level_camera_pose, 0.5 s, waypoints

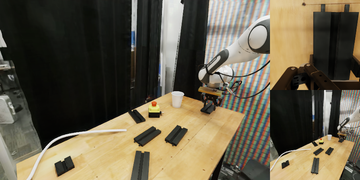R 533 472 849, 3 100 0, -67 2 74, 64. Camera 497, -1 35 94, 100 2 0
R633618462503600500433502574064

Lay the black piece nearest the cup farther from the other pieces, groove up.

R632622464500600499434501575025
